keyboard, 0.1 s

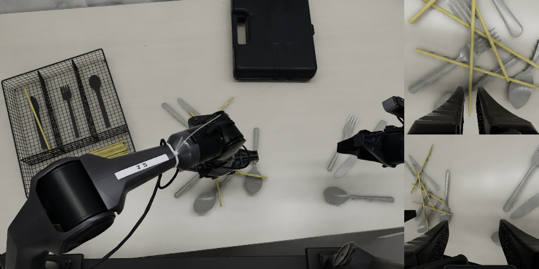R 325 704 245, -50 84 23, 85 52 -3, 59. L 46 780 223, 2 100 1, 99 -2 13, 15. Camera 849, 2 93 37, 100 -2 0

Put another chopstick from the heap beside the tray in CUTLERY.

L> f10 s1 x1
